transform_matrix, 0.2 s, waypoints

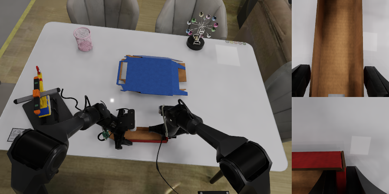R 292 -101 20, 0 -1 -100, 2 -100 1, 9. L 289 55 27, 1 -54 -84, -100 -2 0, 64. Camera 6 47 814, 51 -6 -86, 3 -100 9
right matrix: 1.000 0.018 0.004 0.292 0.018 -1.000 -0.009 -0.101 0.004 0.009 -1.000 0.020; gripper: 0.009
left matrix: 0.011 -1.000 0.010 0.289 -0.842 -0.015 -0.539 0.055 0.539 -0.003 -0.842 0.027; gripper: 0.064

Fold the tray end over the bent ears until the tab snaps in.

right matrix: 1.000 0.021 0.003 0.292 0.021 -1.000 -0.007 -0.100 0.003 0.007 -1.000 0.020; gripper: 0.003
left matrix: 0.002 -1.000 0.012 0.289 -0.840 -0.009 -0.542 0.055 0.542 -0.009 -0.840 0.027; gripper: 0.075
